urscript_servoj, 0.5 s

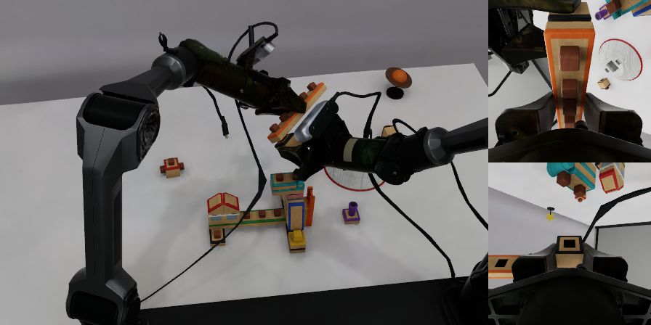R joints 40 89 -34 -9 -23 2, 286 -20 241, 63 64 -44, -74 67 -9, 31. L joints -25 115 -88 -62 58 36, 355 -35 272, -1 -83 -55, 51 47 -72, 31. Camera -489 151 1047, 68 -7 -73, -11 -99 0
servoj([0.6972, 1.5446, -0.5970, -0.1655, -0.4028, 0.0319]) # right
rq_move(175) # right
servoj([-0.4443, 2.0078, -1.5331, -1.0759, 1.0041, 0.6296]) # left
rq_move(175) # left

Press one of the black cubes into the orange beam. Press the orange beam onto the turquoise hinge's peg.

servoj([0.7112, 1.5429, -0.6336, -0.1138, -0.4914, -0.0122]) # right
rq_move(255) # right
servoj([-0.4739, 2.0393, -1.5223, -1.0642, 1.0169, 0.6326]) # left
rq_move(255) # left
